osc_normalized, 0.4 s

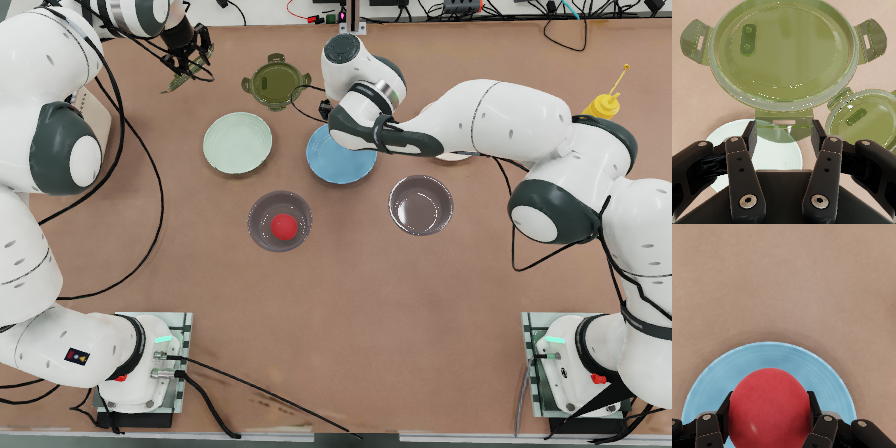R 566 15 85, 14 -4 -99, -27 -96 0, 62. L 692 406 175, 1 -6 -100, 76 -64 4, 53. Camera -31 20 1041, 32 3 -95, 0 -100 -3

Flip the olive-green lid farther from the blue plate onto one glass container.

[-0.170, -0.144, 0.171, -0.004, 0.003, 0.085, -0.40, 0.001, 0.001, -0.002, -0.004, -0.005, -0.001, 0.71]
